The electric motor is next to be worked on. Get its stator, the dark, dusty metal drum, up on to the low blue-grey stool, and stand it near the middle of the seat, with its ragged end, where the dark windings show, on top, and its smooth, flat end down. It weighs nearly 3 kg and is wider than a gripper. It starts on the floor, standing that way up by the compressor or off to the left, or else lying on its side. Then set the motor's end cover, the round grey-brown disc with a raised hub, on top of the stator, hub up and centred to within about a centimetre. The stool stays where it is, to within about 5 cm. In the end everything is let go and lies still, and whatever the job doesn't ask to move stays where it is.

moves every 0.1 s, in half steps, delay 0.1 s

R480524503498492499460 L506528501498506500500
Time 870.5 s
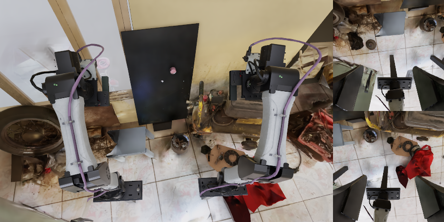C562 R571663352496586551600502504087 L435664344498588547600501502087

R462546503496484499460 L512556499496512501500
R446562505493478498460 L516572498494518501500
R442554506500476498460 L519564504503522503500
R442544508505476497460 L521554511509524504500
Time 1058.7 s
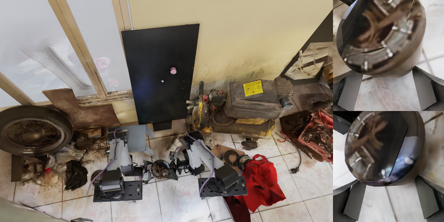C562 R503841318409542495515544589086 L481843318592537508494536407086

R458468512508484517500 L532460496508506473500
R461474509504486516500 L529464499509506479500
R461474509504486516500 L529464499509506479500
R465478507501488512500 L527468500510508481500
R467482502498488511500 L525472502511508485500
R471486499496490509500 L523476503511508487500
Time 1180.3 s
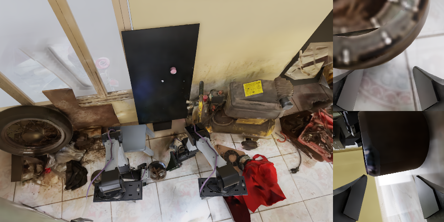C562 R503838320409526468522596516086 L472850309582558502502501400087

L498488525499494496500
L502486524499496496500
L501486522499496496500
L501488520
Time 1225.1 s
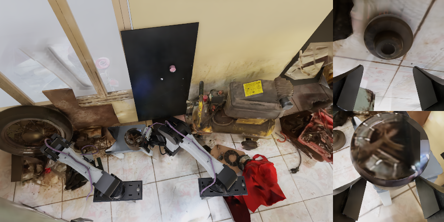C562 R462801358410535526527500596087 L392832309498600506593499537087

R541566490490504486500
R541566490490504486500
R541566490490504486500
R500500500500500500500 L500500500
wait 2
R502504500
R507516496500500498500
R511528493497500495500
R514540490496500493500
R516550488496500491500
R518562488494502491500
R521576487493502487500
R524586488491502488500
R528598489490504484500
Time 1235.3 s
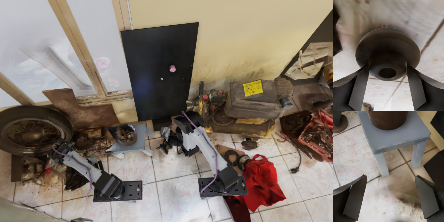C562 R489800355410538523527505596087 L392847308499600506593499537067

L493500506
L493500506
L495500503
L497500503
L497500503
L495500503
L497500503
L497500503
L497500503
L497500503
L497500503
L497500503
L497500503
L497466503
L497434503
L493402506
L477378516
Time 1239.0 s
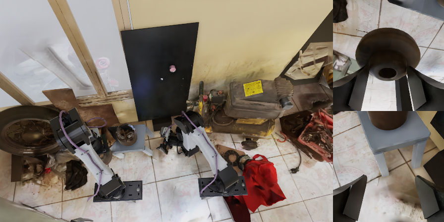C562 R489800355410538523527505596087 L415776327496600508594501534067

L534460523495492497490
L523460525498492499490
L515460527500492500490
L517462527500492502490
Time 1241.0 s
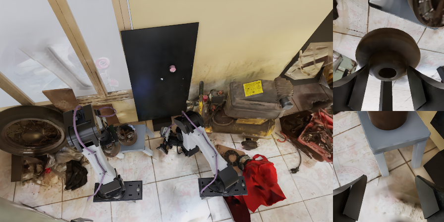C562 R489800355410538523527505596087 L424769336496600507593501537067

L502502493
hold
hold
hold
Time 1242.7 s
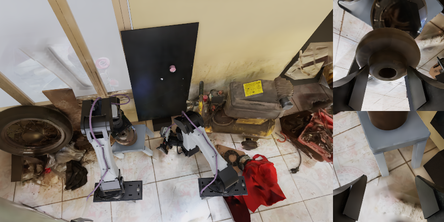C562 R489800355410538523527505596087 L443770357494599509577499564067

L519524502492484500490
L514526499492486500490
L514526497492488500490
L514526497491488498490
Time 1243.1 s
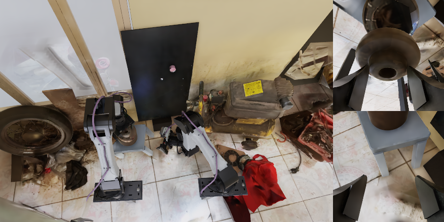C562 R489800355410538523527505596087 L445770360494599508573499569067

L514526499492490500490
L514524499492490500490
L510524498492492500490
L506524490491494498490
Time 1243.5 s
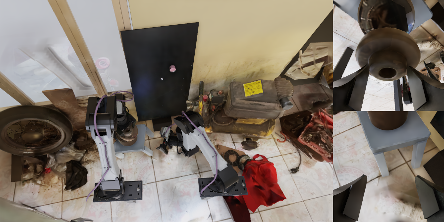C562 R489800355410538523527505596087 L447770361493599508570499571067

L501526487492496500490
L501526485492498500490
L501526485492498500490
L501524485492500500490
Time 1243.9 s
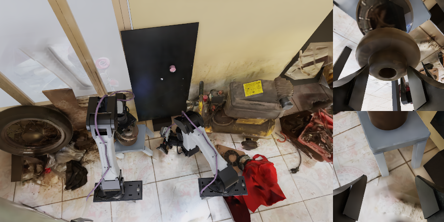C562 R489800355410538523527505596087 L448770362493599508569499573067

L501524485492500500490
L501520487494500499490
L500512492
hold
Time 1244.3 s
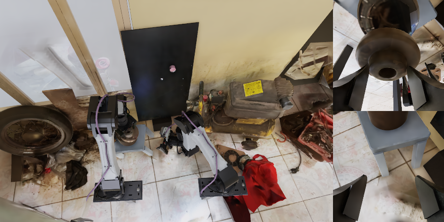C562 R489800355410538523527505596087 L448773360493600504569501573067

hold
hold
L487506513
L473512525
L463518534
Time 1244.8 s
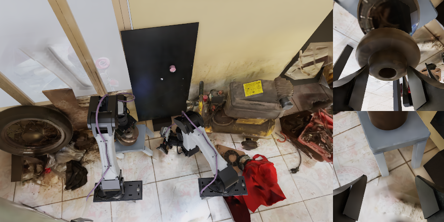C562 R489800355410538523527505596087 L447774362493600505569501573067

L456520531
L465514517
L475518506496504499490
L484520500496506499490
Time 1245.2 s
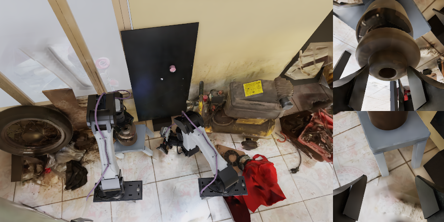C562 R489800355410538523527505596087 L442777367493600506567500574067

L487520499496506499490
L487520497
L489518498
L490518500
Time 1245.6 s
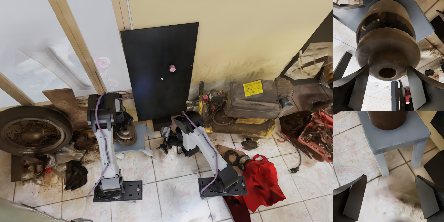C562 R489800355410538523527505596087 L442780367493600504568502573067

L490516502
L491514504
L490510509
L490510511506502499490
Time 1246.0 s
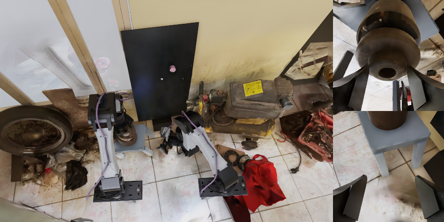C562 R489800355410538523527505596087 L442783365493600501568503573067

L491510513506502499490
L489512515506502499490
L491508514508502500490
L491508513506502499490
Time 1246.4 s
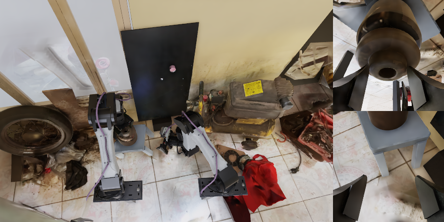C562 R489800355410538523527505596087 L442783366494600501568503573067

L490508511506502499490
L492508508506502499490
L492508508506502499490
L492508508
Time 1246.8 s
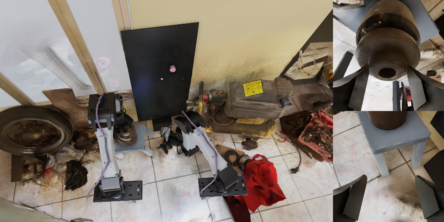C562 R489800355410538523527505596087 L441783366494600502568502573067

L495506505
L497506503
L498506500
L500504498
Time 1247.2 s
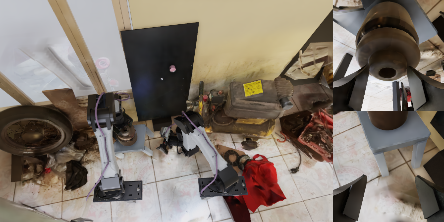C562 R489800355410538523527505596087 L441784367495600504569501573067

L500504498
L500504498
L500504498
L500504498
L500504498
L500504498
L500504498
L500504498500500502522
L500504498500500502522
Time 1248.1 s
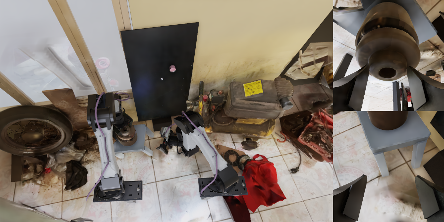C562 R489800355410538523527505596087 L440784367495600504569501572067

L500504498500500502520
L502500491
L502500491
L502500491
L500500490
L500478490
L502454489
L505434486
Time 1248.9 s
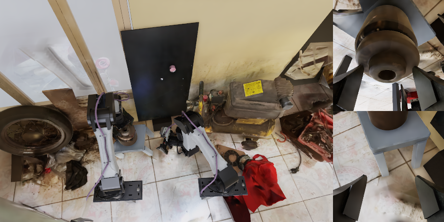C562 R489800355410538523527505596087 L440784368494600506569500573086

L507412488
L514394490
L522384489
L532386480
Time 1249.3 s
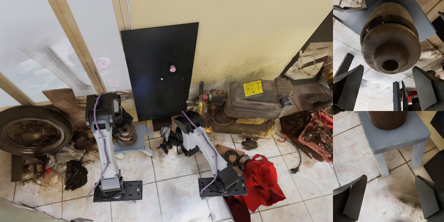C562 R489800355410538523527505596087 L440777367493599507569500573086

L538392468495500497500
L530416470493500496500
L519438475493498496500
L511454479493498498500
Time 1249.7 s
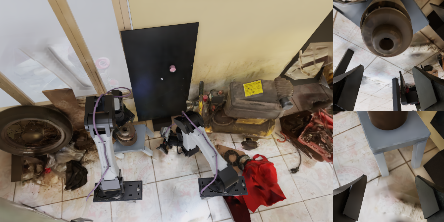C562 R489800355410538523527505596087 L443769365493599507569500572086

L510458481493498498500
L510458483495500497500
L511458485
L510460489
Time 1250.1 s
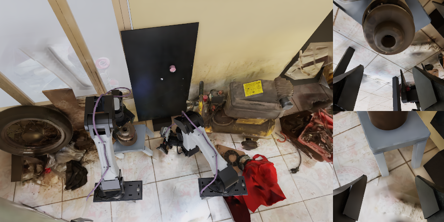C562 R489800355410538523527505596087 L443767364493600506569501573086

L508470492
L508484490
L506496490
L505500495
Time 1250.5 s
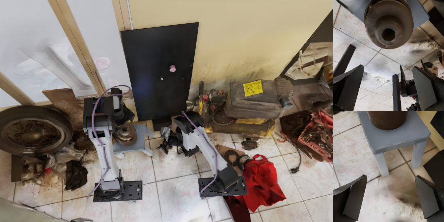C562 R489800355410538523527505596087 L444763363493600505569502573086

hold
hold
L501500504
hold
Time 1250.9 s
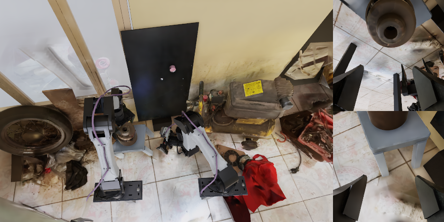C562 R489800355410538523527505596087 L444763362493600504569502573086

hold
hold
hold
hold
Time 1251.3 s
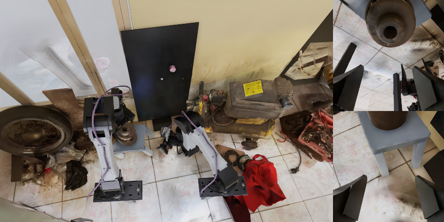C562 R489800355410538523527505596087 L444763362493600504569502573086

hold
hold
hold
hold
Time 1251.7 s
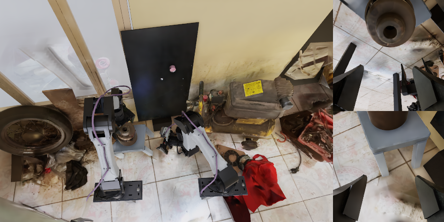C562 R489800355410538523527505596087 L444763363493600504569502573086

hold
hold
hold
hold
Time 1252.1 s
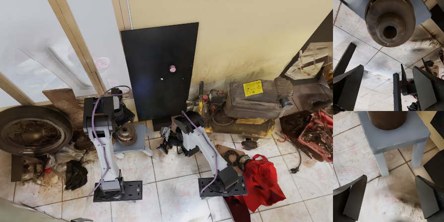C562 R489800355410538523527505596087 L444763363493600504569502573086

done
